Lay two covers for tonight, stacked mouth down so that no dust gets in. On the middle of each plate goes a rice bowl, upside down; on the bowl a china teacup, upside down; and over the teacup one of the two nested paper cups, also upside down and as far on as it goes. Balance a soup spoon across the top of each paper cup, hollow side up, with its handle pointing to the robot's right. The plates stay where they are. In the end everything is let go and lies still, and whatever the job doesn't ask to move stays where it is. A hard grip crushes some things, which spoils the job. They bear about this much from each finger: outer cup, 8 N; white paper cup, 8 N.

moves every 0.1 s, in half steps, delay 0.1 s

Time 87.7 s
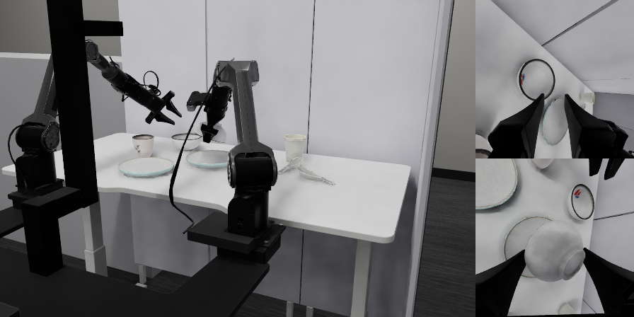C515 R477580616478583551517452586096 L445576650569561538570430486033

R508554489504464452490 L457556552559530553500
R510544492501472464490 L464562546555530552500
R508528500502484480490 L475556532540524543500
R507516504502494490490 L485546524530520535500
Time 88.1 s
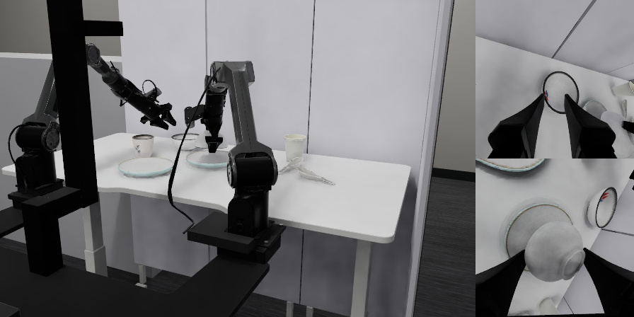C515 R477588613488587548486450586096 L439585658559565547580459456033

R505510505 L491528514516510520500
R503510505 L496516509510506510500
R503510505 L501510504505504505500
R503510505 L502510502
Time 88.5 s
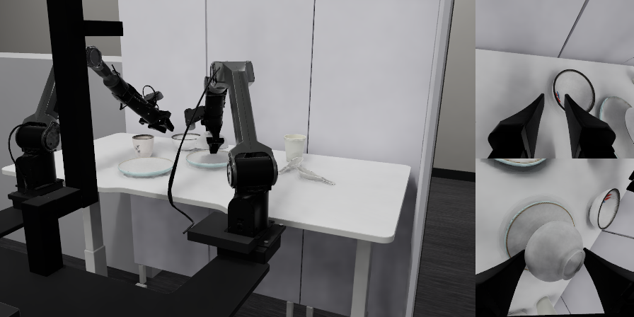C515 R478588613489587548483450585096 L436588660555567550581472448033

R504510503 L502510502
R502508500 L502510502
R502504500 L502506502
hold
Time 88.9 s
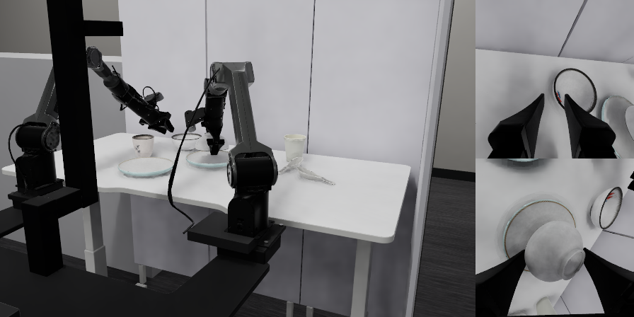C515 R478589613490587549482450585096 L436589660555567550581473447033

hold
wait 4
R500504502 L505506503
R500512502 L509512508
R498524502500498500490 L520526514
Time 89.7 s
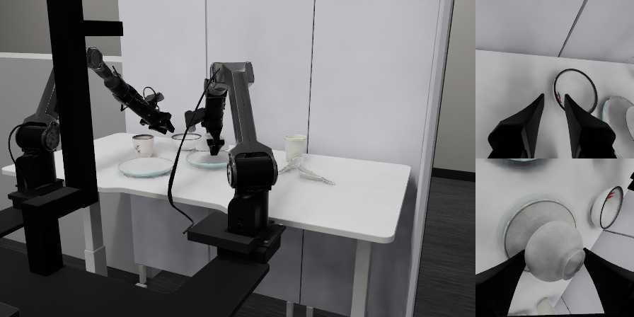C515 R478590613490587549483450585096 L437590661555567550581473447033

R498536502502498498490 L527534520
R498540500 L528536522
R498538500 L528532522
R498526502 L519522516
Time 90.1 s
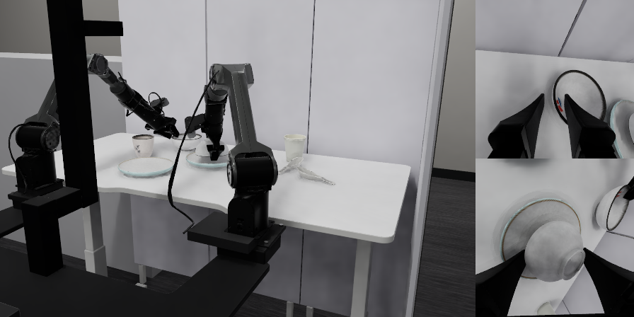C515 R478595614490586550482450584096 L441595664555567550580474447033

R500516502 L510514510
R500508500 L503506505
R500506498
R500504498
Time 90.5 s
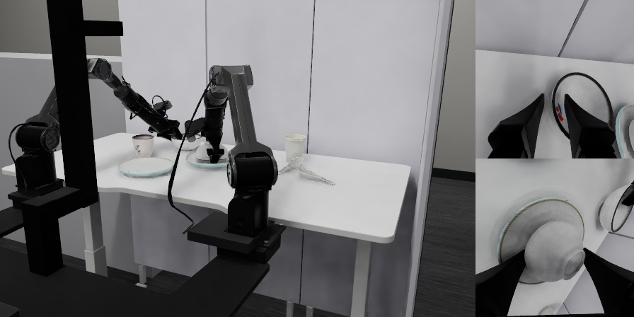C515 R478597614490586550482449584096 L443598666555567550580473447033

R500504498
R501506496
R501504496
R501504496498498500514 L500500500498500500468
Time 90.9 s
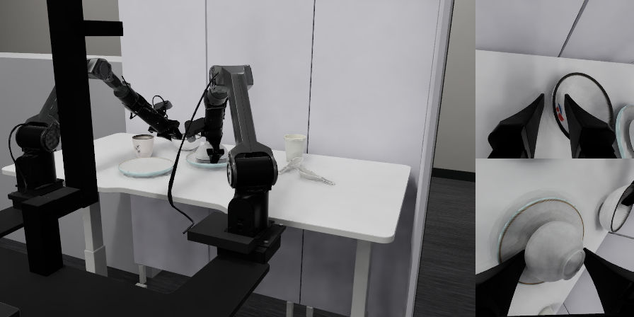C515 R478597614490586550482449584096 L443598666555567550581473447033

R500504498 L500500500498500500468
R500504498 L500500498500500500482
R501506496 L498502498500502500488
R501506496 L498502498500502500488
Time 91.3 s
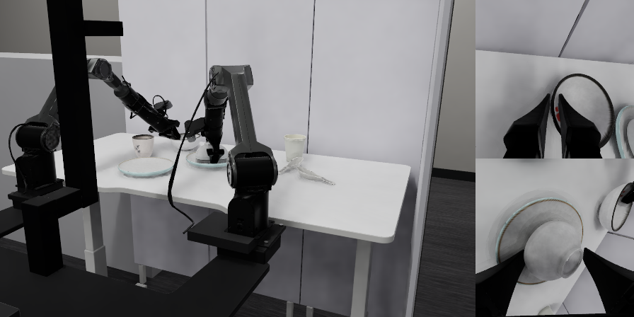C515 R478597614490586551482448584099 L443597666555567550581473447013

R501506496 L498502498498500500488
R502500492 L498490498
R504496491 L498480498
R506478479 L511458486490496490490
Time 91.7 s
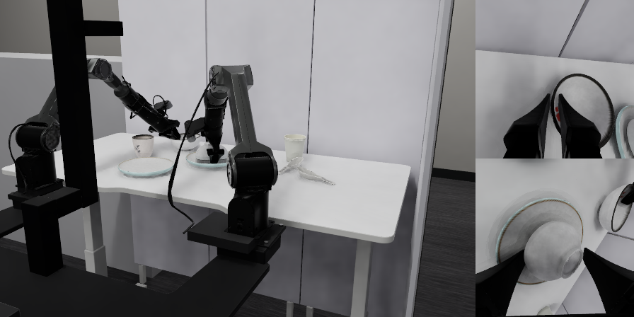C515 R478597614490586551481448583099 L443598666555567550581473448013

R506462471 L524434474484494480490
R507438467499506504500 L542416455467488463490
R505422466500512508500 L557408440457484452490
R496420479502526521500 L561412429446482446490
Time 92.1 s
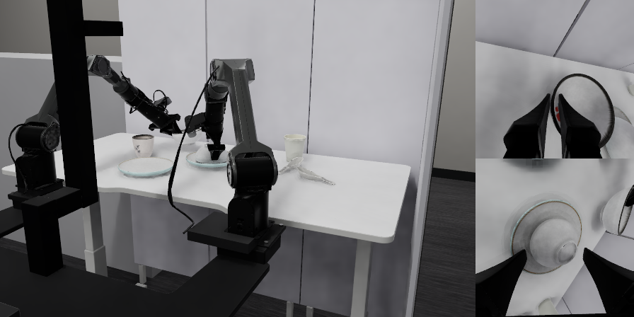C515 R479591610490586550481449584099 L446592662559567544580459456013

R489424492501538533500 L561418422438482443490
R482430507503552546500 L556426424432480443490
R478430518504558552500 L552428425431480445490
R476428526503562558500 L548432426429480449490
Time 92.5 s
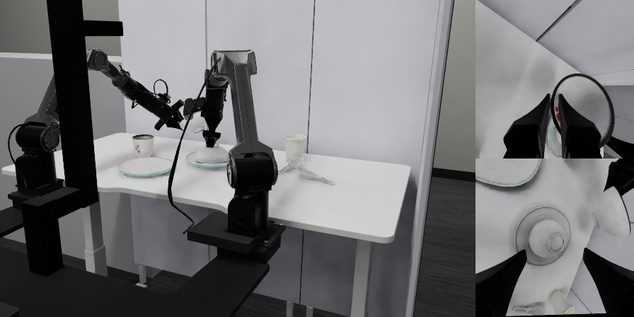C515 R477580609487584553507447585099 L455583650573562530567428485013

R478428526503562558500 L543436427428482451490
R481432523502562560500 L537442430426484452490
R485438522500562559500 L532448431426486454490
R487440522500562561500 L532448431425488458490
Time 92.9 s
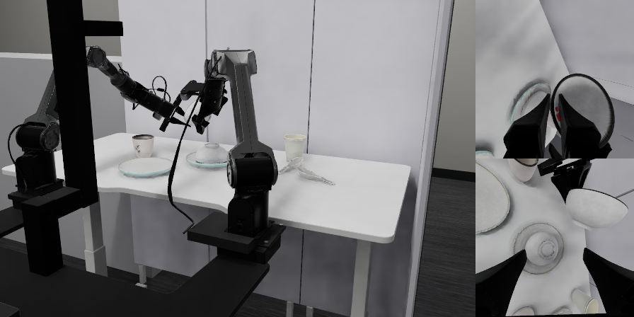C515 R475570614482578559550455574099 L460577639584552516547416526013

R489440522500562561500 L532448431428490461490
R492440521499560563500 L528448442444494466490
R492440519499560563500 L524450452458498473490
R491440516499558565500 L516456471477500481490
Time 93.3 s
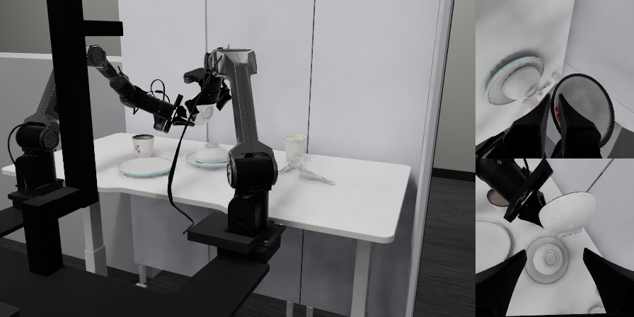C515 R473563618480573565582477552099 L464574630591541505530425559013

R491438516499556565500 L511462484491502486490
R491438516499556567500 L508466491498502489490
R493440517499554567500 L507468493502502492490
R496448518499554567500 L507468493502502492490
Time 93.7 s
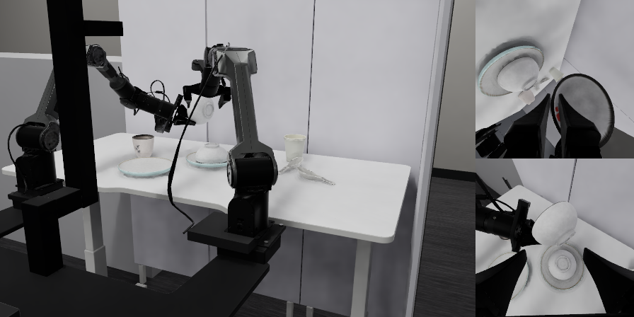C515 R472556620478568569597509522099 L465572628592538504527429565013

R500454518499554567500 L506470491502504492490
R504462519497554565500 L506474493501504494490
R511470518496552560500 L505482495
R511476516498540549500 L502490498
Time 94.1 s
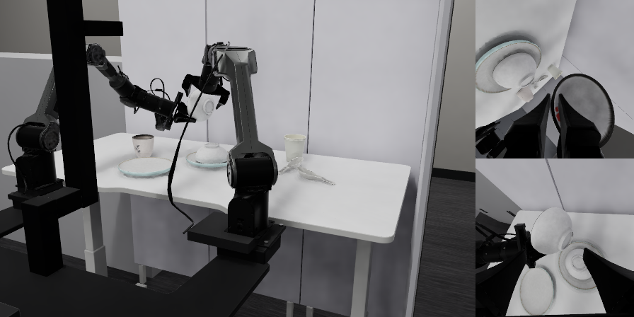C515 R472553622477564573591541492099 L466569627593536503526428565013

R511478515501530537500 L502494500
R508482512502518521500 L502496502
R507486507502510511500
R505488505503504505500
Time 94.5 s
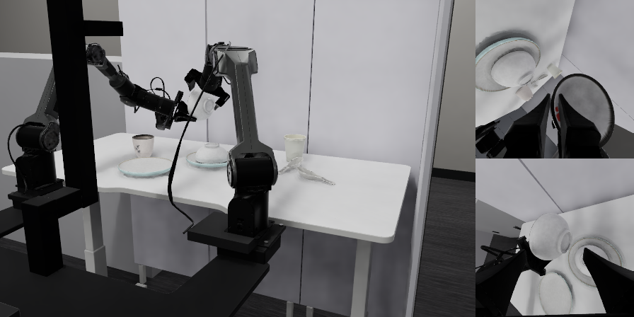C515 R473551623478562575580556477099 L466569627594535502526428564013

R503488505
R505488505
R505488505
R503488505
R501490504
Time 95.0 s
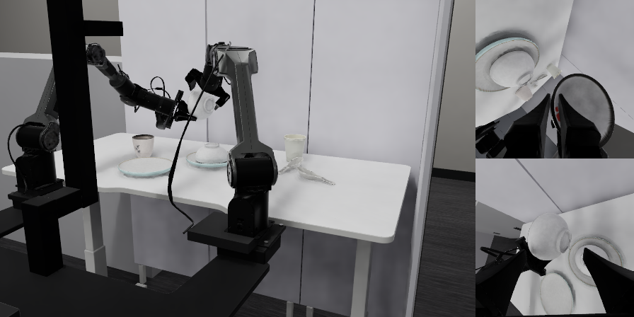C515 R474551624478562575579557477099 L466568627594535503525428564013

R499490504
R500494502
hold
hold
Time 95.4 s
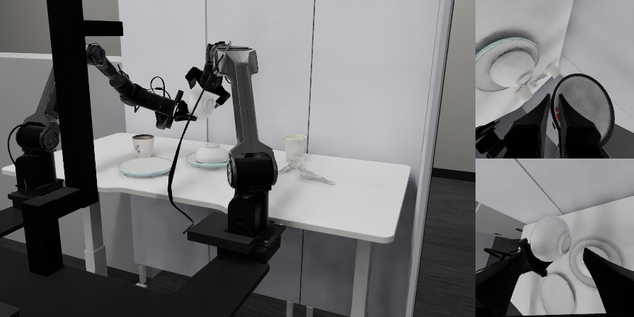C515 R474550624478561576579557477099 L466568627594535503525428564013

hold
R497504505
R496506509
R491514523500494500500
R485528532496490499500
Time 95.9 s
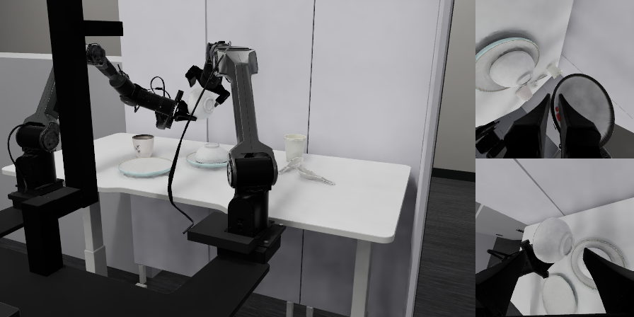C515 R473549625478559577578558478099 L466568627594535503525428564013

R485536532495490497500
R489542526495490497500
R494536517495494495500
R498530510496496497500
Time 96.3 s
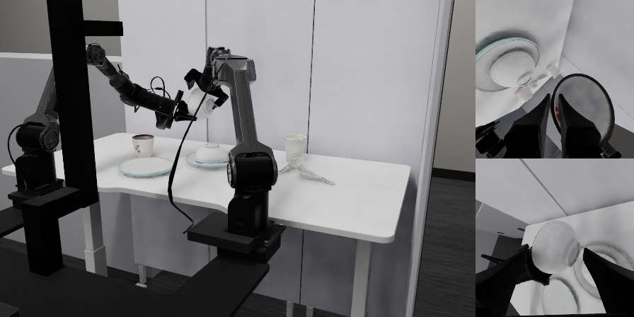C515 R471552631474559577578559481099 L466568627594535502526428564013

R499522506496496497500
R499518504
R499518506
R497520505497498495500
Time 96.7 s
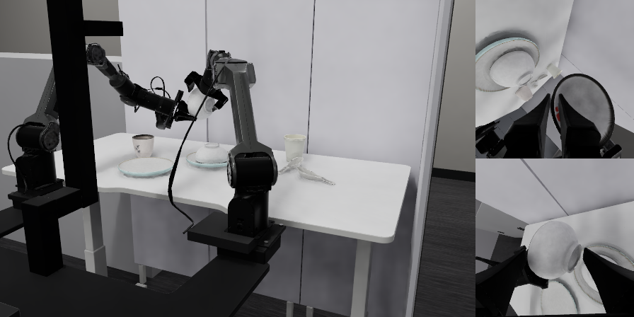C515 R471554632474559576579559482099 L466568627594535502526428564013

R496522507495498495500
R494524507495498497500
R495524505
R495522503496496499500
